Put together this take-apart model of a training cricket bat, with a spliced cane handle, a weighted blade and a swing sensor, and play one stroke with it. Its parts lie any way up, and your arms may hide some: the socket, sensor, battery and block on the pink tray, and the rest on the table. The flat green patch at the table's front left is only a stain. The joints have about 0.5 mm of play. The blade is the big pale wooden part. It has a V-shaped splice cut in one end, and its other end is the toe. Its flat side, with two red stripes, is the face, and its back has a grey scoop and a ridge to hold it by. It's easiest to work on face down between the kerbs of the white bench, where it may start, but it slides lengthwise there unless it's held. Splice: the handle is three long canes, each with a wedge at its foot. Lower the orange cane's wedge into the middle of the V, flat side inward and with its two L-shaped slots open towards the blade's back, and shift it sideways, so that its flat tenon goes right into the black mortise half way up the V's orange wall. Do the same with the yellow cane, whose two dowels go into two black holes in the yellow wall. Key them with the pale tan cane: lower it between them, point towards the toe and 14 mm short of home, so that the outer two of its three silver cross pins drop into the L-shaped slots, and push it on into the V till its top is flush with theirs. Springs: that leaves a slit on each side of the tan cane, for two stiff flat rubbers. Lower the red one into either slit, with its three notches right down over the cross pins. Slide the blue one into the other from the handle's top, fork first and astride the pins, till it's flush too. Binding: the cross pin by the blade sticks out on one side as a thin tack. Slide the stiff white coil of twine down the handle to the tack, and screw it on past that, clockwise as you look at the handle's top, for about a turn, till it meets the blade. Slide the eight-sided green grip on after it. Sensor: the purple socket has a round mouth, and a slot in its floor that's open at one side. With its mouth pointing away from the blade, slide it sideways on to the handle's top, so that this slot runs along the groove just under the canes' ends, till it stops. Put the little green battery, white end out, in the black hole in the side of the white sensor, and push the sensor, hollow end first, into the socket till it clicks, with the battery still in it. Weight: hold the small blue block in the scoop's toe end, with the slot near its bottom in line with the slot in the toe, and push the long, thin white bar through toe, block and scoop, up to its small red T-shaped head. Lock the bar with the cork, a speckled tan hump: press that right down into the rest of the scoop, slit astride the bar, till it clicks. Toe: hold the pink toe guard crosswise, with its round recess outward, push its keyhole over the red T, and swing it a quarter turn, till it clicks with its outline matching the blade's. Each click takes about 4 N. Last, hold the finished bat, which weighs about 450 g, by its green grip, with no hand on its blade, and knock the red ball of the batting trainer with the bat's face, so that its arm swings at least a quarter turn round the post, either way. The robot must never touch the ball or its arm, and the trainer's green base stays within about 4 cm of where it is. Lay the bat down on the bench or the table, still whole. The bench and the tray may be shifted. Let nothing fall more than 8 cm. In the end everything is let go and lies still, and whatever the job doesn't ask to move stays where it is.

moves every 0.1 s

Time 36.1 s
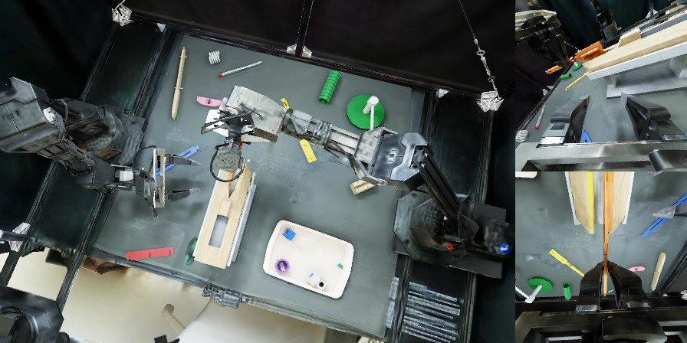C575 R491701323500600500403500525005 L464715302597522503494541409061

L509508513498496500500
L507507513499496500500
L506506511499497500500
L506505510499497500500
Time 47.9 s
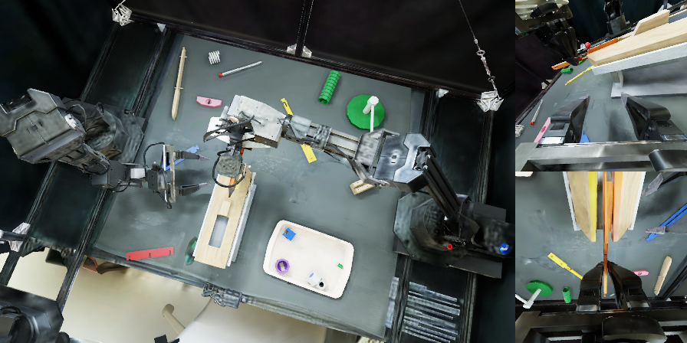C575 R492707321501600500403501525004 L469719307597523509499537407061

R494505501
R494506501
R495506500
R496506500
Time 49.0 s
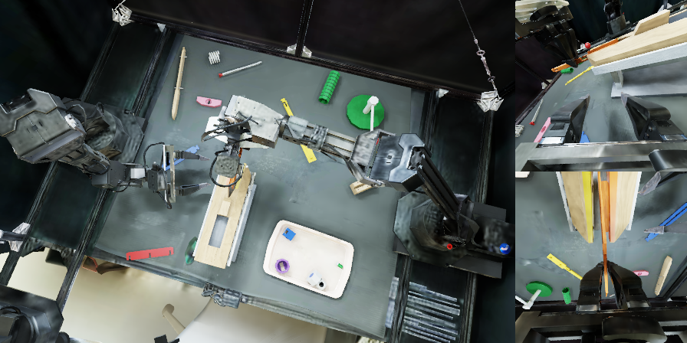C575 R491708322501600500403501526004 L469719307597523509499537407061

R499503500
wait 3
R500502500
R502503499500501500496
R503503499
R504503499501501500496
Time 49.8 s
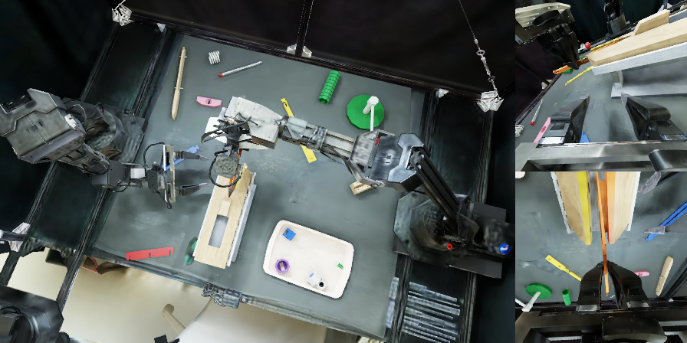C575 R490709322501600500404501527005 L469719307597523509499537407061

R504500499
R500500500
R500500500500500500496
hold
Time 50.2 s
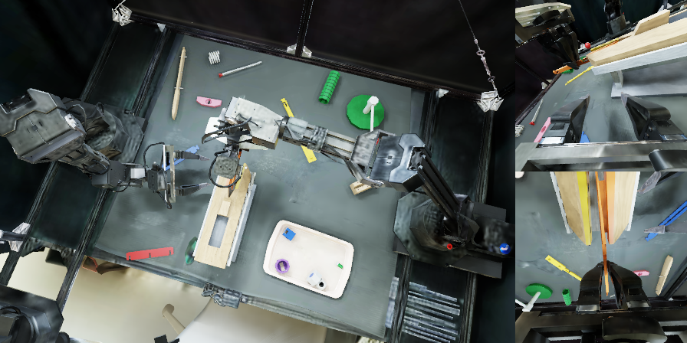C575 R490709322500600501404500527005 L469719307597523509499537407061

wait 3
R501499500
R501498500501500499496
R502498501502499499496
R502497502
R502498501
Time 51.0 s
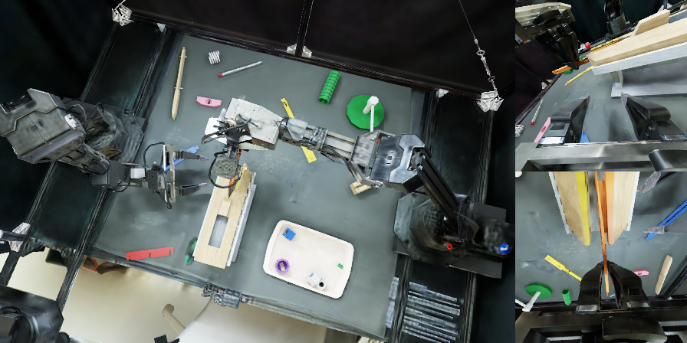C575 R490709322500600502404500527005 L469719307597523509499537407061

R502498501
R502498500
R501498499
R501498500
R501499501
R501498501
R501498501
R501498501
R501498501
R500498501
R500498501
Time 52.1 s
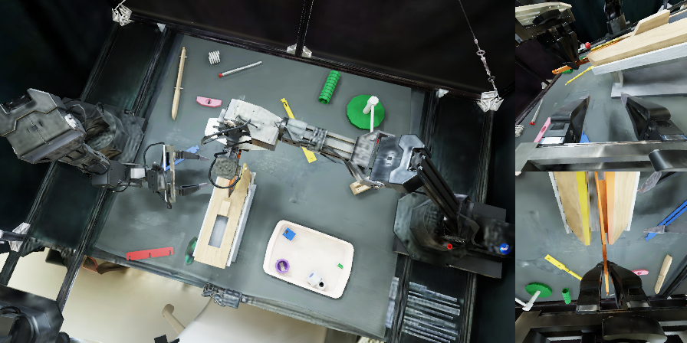C575 R490709322501600503404500527005 L469719307597523509499537407061

R500498501
hold
R501499501501501500496
R501498501
hold
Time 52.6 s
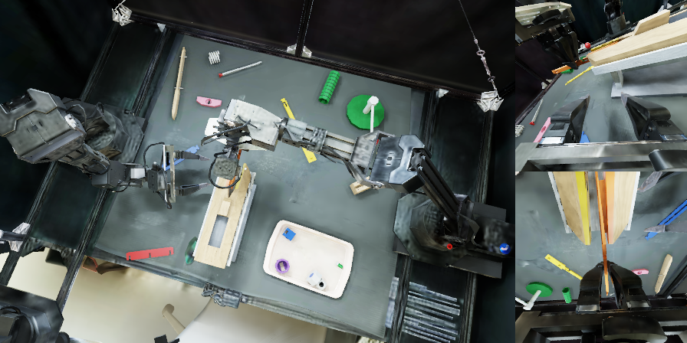C575 R490709322501600503404500527005 L469719307597523509499537407061

R500500500
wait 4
R501499500
R501498500
R501498500501500500496
R501497500
R501497500501501500496
R501497500
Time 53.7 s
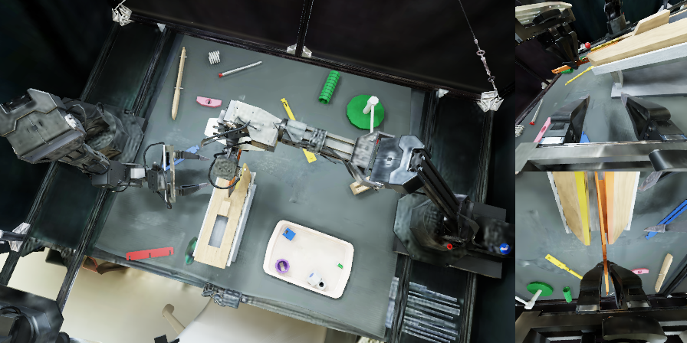C575 R490709322501600504404500528005 L469719307597523509499537407061

R501497500500502500496
R501497500
R500498501500502500496
R500498501
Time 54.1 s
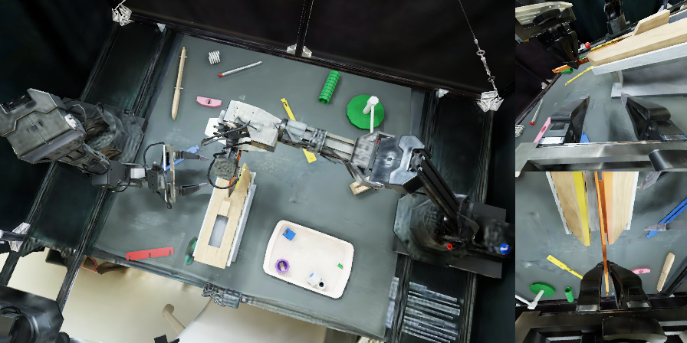C575 R490709322502600504405501530005 L469719307597523509499537407061

R500498501500501501496
R499498501500501501496
R500498501
R501498500500501500496
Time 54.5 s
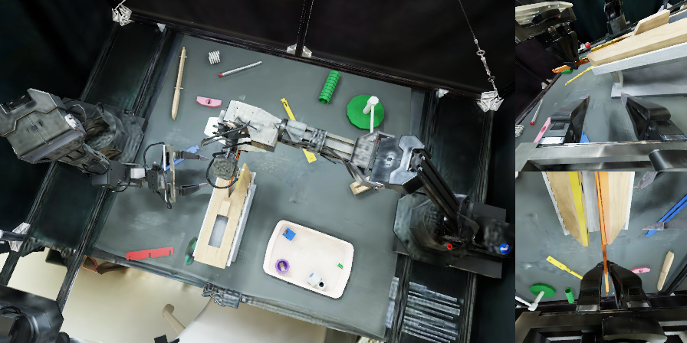C575 R490709322501600504405500531005 L469719307597523509499537407061

R501498500500502500496
hold
hold
hold
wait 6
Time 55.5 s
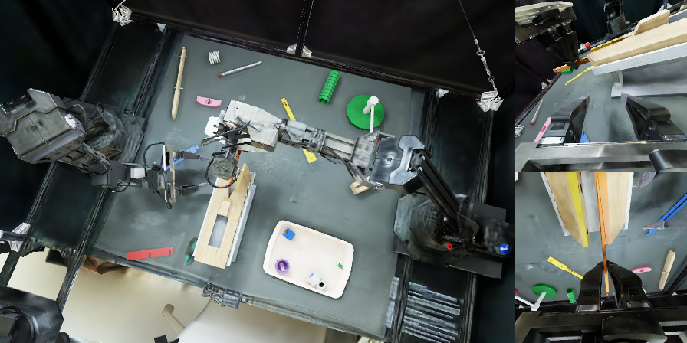C575 R490709322501600504406500533005 L469719307597523509499537407061

R500499501500500500514
R500499501500500500506
R500498501
R499498501
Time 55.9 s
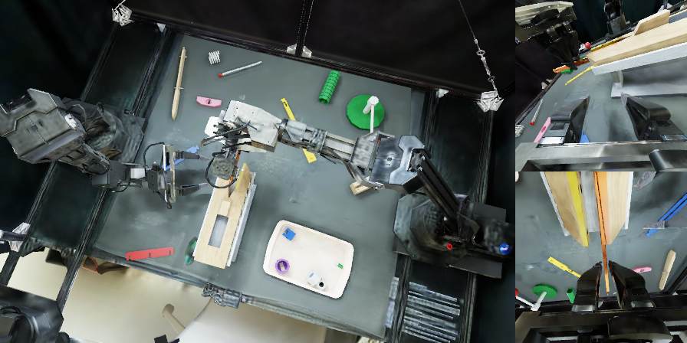C575 R490708322502600504406500533011 L469719307597523509499537407061

hold
hold
hold
hold
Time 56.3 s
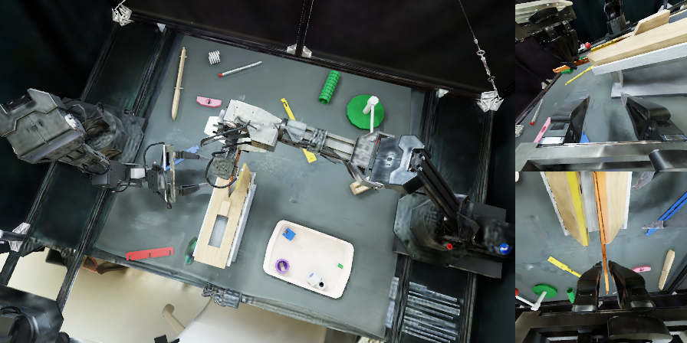C575 R490708322501600504406500533011 L469719307597523509499537407061

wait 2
R500500501
R500496501
R500492500
R501490499
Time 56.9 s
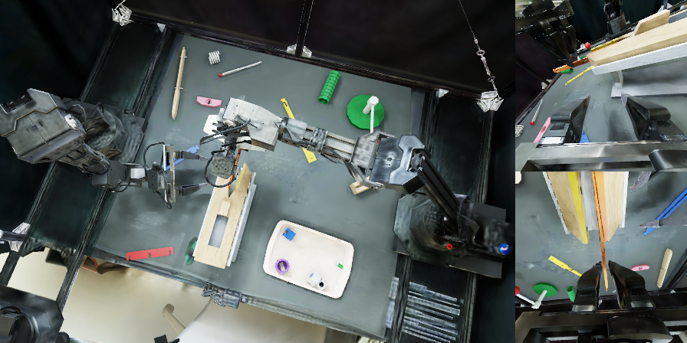C575 R490706322501600505406499533011 L469719307597523509499537407061

R501490499
R501493500
R500497501
hold
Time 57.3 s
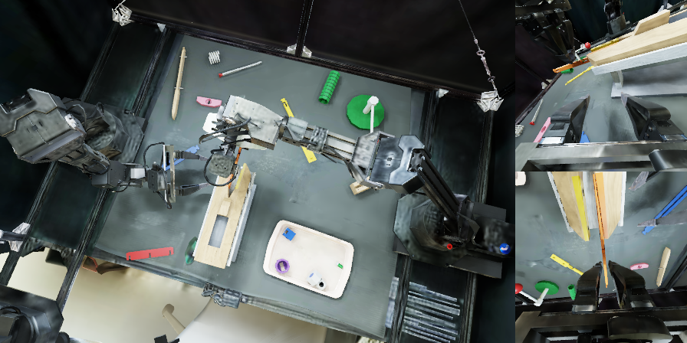C575 R490703322501600505406499534011 L469719307597523509499537407061

hold
hold
hold
hold
R500487500
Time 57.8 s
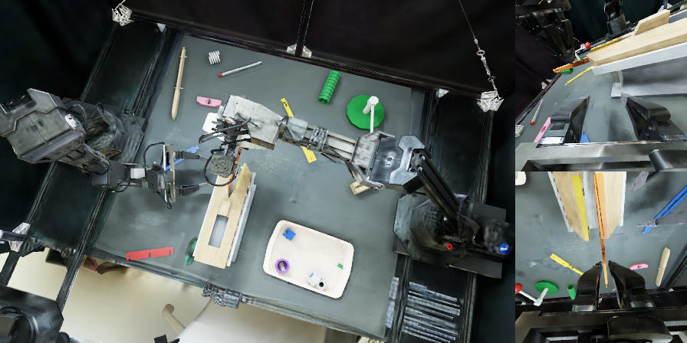C575 R490703322501600505406499533011 L469719307597523509499537407061

R501473500
R505475502500506500500
R508484504500513499500
R511491506500518500500
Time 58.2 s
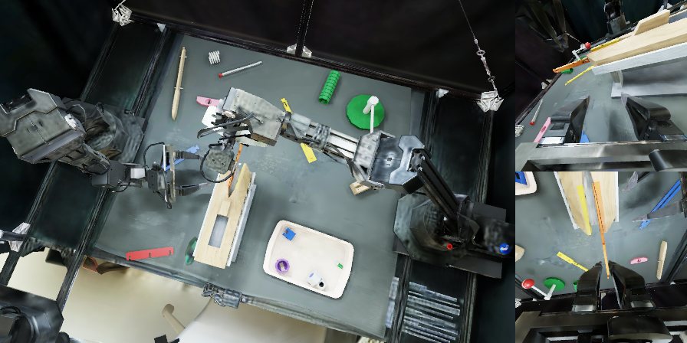C575 R491695322502600504410500544011 L469719307597523509499537407061

R513493509500521501500
R515496511500523501505
R516497511500523501505
R516499510499522501506
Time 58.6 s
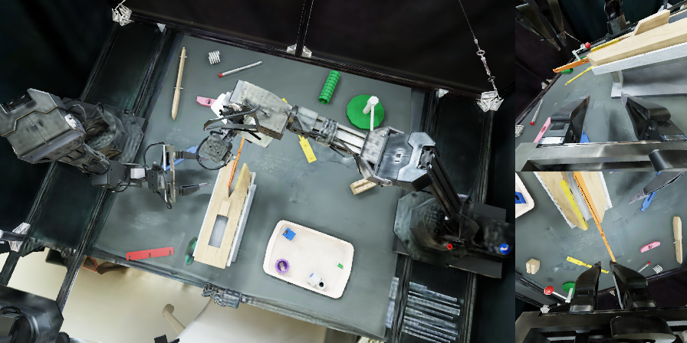C575 R495695325502600504423499564015 L469719307597523509499537407061

R515500508499522501500
R516501508500523501500
R516502508500523500500
R516503509500522500505
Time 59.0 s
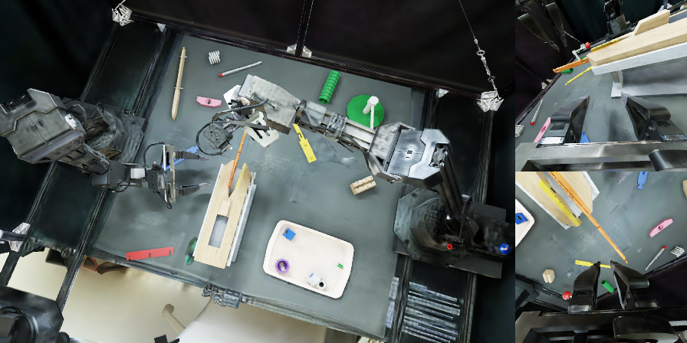C575 R500696327503600503444499583018 L469719307597523509499537407061

R516504509500522501505
R516504509500522501505
R516504509500523501500
R516505508499523501500
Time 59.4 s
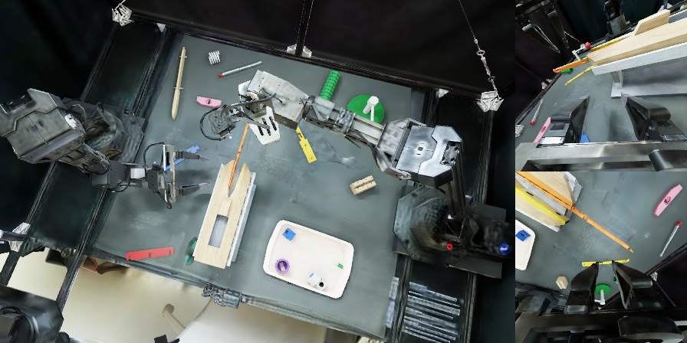C575 R504698330503600502468499595023 L469719307597523509499537407061

R516506508499522501500
R516507509500522501505
R516507508500522501505
R516508508500523501505
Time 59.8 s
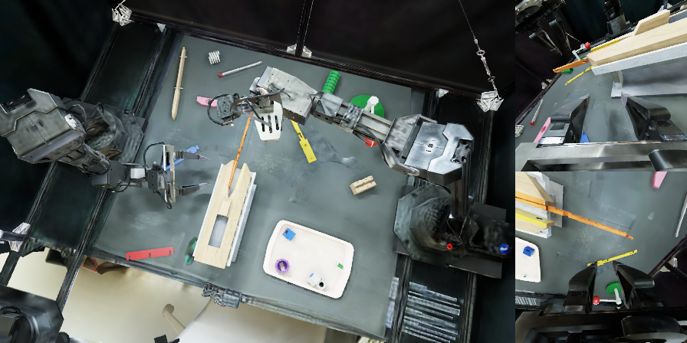C575 R509700332502600501495499600028 L469719307597523509499537407061

R516508509499523501500
R516509509500523500500
R516510508500522500500
R516511508500522501500
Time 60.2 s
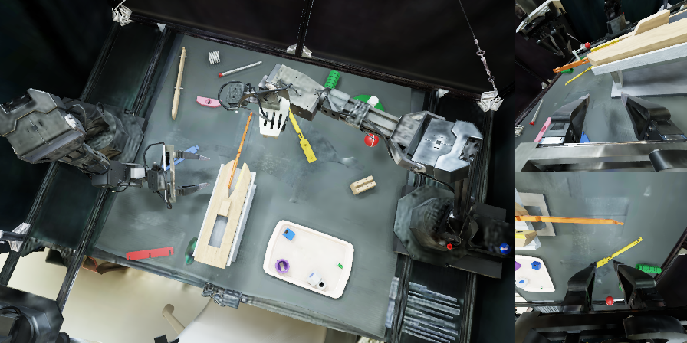C575 R513704335502600501522499597030 L469719307597523509499537407061

R516511508500522501500
R516511509500523501500
R516512508500523501500
R516513508500523501500
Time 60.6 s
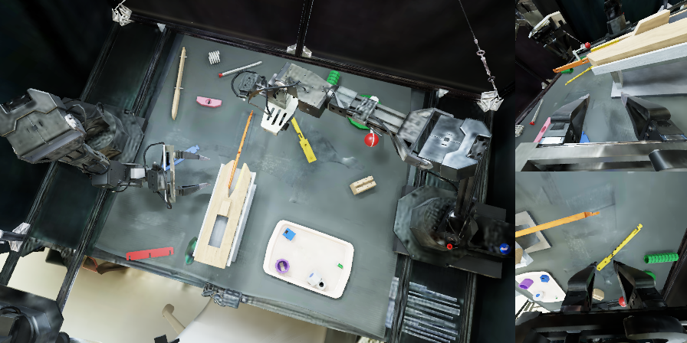C575 R518708338501600500548499588030 L469719307597523509499537407061

R517514508499523500500
R517515508499523500500
R517515508500522500500
R516516508500522501500
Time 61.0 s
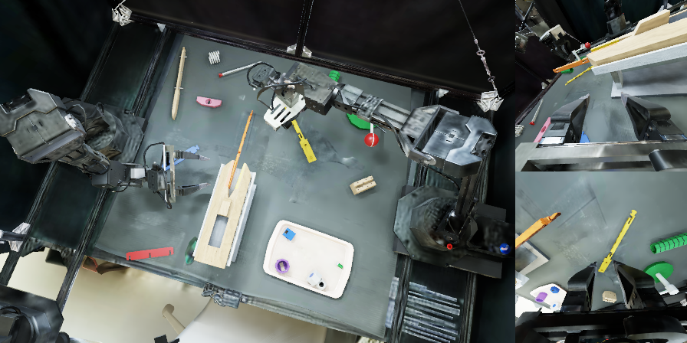C575 R522713340501600499570500571030 L469719307597523509499537407061

R516516508500522501500
R516517508500522501500
R516517508500521500500
R514517507500518500500
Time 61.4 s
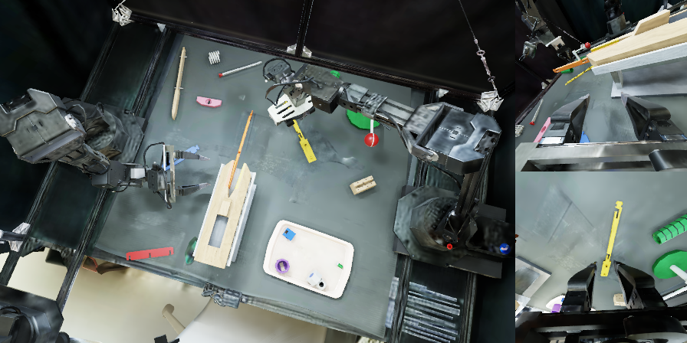C575 R526718343499600499586501551030 L469719307597523509499537407061

R513517506500516500500
R510517504500512500500
R509516502500508499500
R507513500499504499500
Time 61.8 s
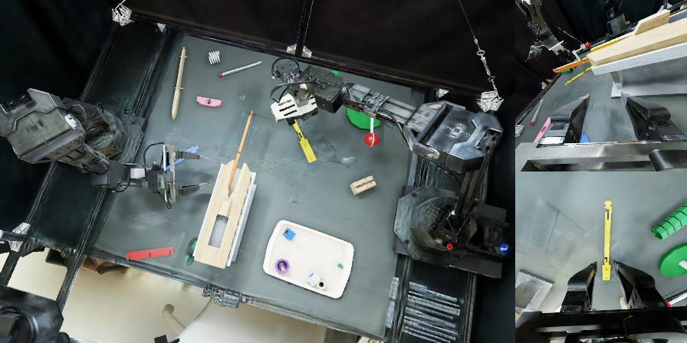C575 R528721344498600500592502540030 L469719307597523509499537407061

R506514499
R506516500
R506517499
R507517499
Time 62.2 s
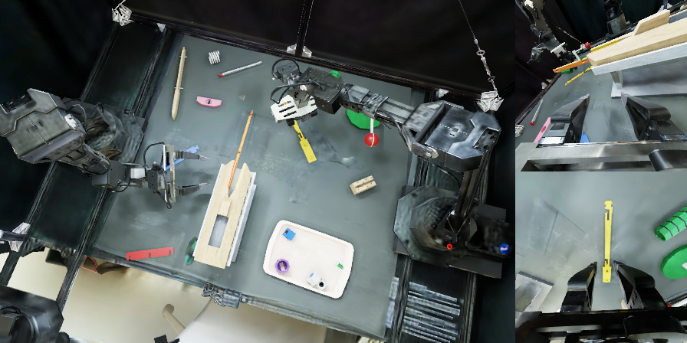C575 R528723345497600500592502540030 L469719307597523509499537407061

R507517499
R506516499
R507514499
R507512499
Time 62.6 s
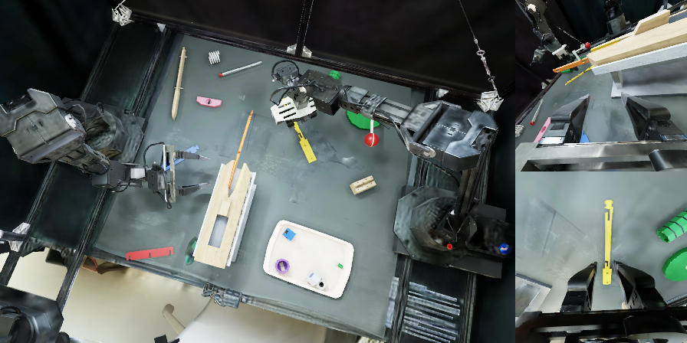C575 R528725345497600500592502540030 L469719307597523509499537407061

R507511499
R507510499
R507509499
R507509499
R507509499
R507509499
R505508500
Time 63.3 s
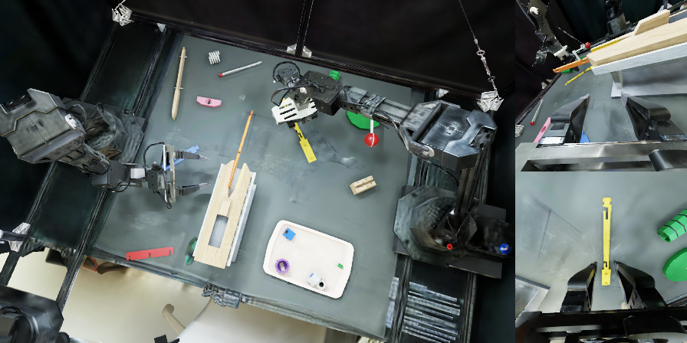C575 R529727344498600500592502539030 L469719307597523509499537407061

R503505499
R501502499
R501501499
hold
R501506500501500499500
R503510501
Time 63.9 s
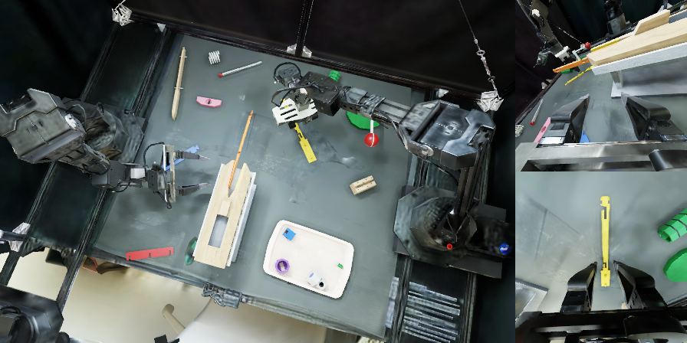C575 R529728344499600500592501539030 L469719307597523509499537407061

R503510501502499499500
R502510500
R501509500
R500509499
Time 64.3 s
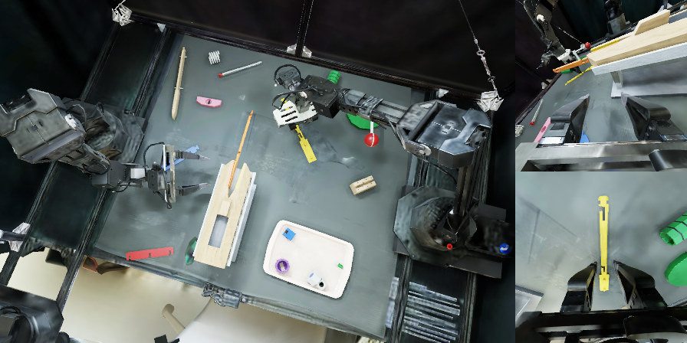C575 R530731345499600501592500539030 L469719307597523509499537407061

R500508498
R501507498
R500506499
R500505499
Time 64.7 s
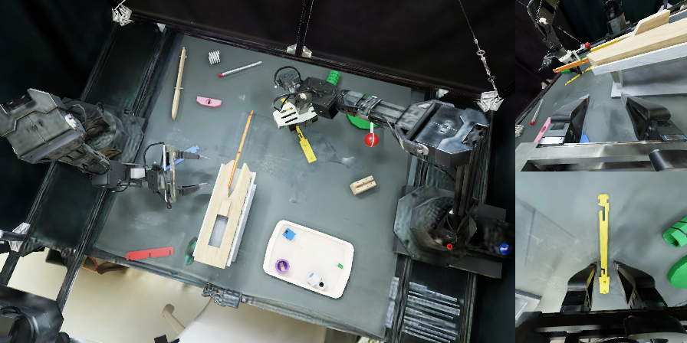C575 R530733345500600501592500539030 L469719307597523509499537407061

R500503499
R500502499
R500502498
R500502499
R500502499
R500502499
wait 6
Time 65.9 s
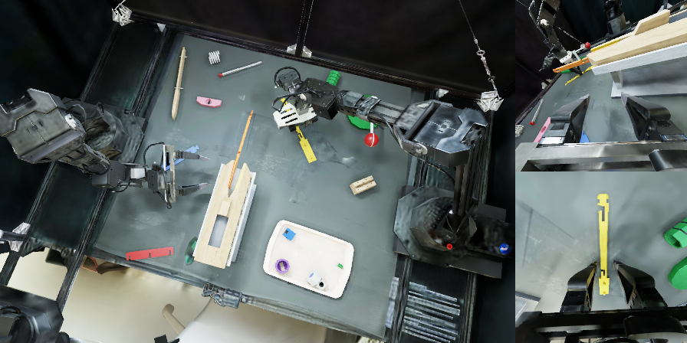C575 R530734345500600501592500539030 L469719307597523509499537407061

hold
hold
hold
R499499499
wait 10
R500500501
R500502500
R500503500
R500502501
R500503500
R501504500
R500505500
R500500500
hold
hold
hold
R500501500
R500502500
R500503500
R500503500
R500504500
R500505500
R500506500
R500500500
hold
R500499500
R499498501
R499498501
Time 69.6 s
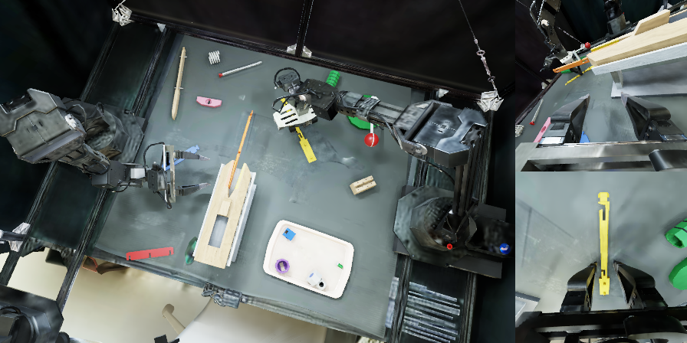C575 R530735345500600501592499539030 L469719307597523509499537407061

hold
R498498501
R498498501
R499498502501500501470
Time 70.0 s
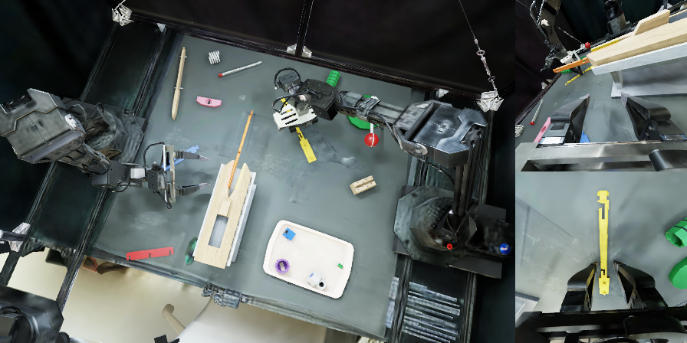C575 R531735344501600501592499539024 L469719307597523509499537407061

R499498502501500501470
R499499502501500501483
R499499501500500501490
R499499501500500501490
